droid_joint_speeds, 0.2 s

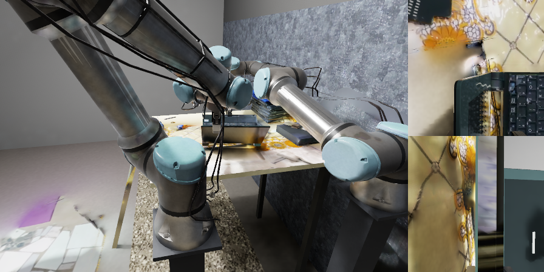R joints 98 -16 15 -26 -72 -81, 583 -1 87, -88 20 -42, -41 9 91, 24. L joints 30 -114 148 -145 -70 46, 359 127 134, 46 -11 -88, 86 -19 47, 50. Camera -443 336 462, 89 -18 -41, -20 -98 0

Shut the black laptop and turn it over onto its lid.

[0.00, 0.00, 0.00, 0.00, 0.00, 0.00, 1.00, 0.24, 0.23, -0.32, 0.10, -0.13, 0.22, 0.42]
